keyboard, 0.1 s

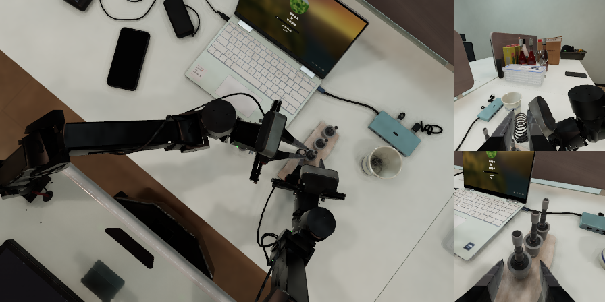R 207 838 78, 21 31 93, 98 0 -22, 41. L 150 682 82, 95 -2 -30, -30 2 -95, 14. Camera 889, 0 99 12, 100 0 0

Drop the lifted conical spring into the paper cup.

R> r10 s4 i2 q3 L> d6 f2 s2 x14
